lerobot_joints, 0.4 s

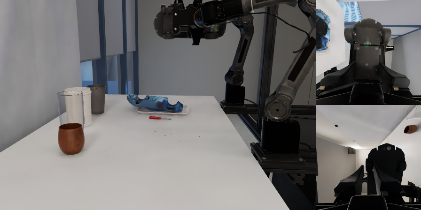R joints 14 80 -68 97 60 -8, 306 -37 435, 33 94 4, 0 4 -100, 25. L joints -18 70 -54 -95 60 13, 232 14 390, 22 -98 -5, -1 -5 100, 61. Camera 273 1023 321, 8 -97 -23, -100 -8 0
{"right_j1.pos": 14.5, "right_j2.pos": 79.9, "right_j3.pos": -68.1, "right_j4.pos": 97.3, "right_j5.pos": 60.2, "right_j6.pos": -7.9, "right_grip.pos": 25, "left_j1.pos": -18.2, "left_j2.pos": 69.5, "left_j3.pos": -54.4, "left_j4.pos": -95.3, "left_j5.pos": 60.1, "left_j6.pos": 12.9, "left_grip.pos": 61}

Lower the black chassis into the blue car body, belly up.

{"right_j1.pos": 16.3, "right_j2.pos": 81.2, "right_j3.pos": -69.5, "right_j4.pos": 97.6, "right_j5.pos": 58.3, "right_j6.pos": -8.0, "right_grip.pos": 19, "left_j1.pos": -18.2, "left_j2.pos": 69.5, "left_j3.pos": -54.4, "left_j4.pos": -95.3, "left_j5.pos": 60.1, "left_j6.pos": 12.9, "left_grip.pos": 20}
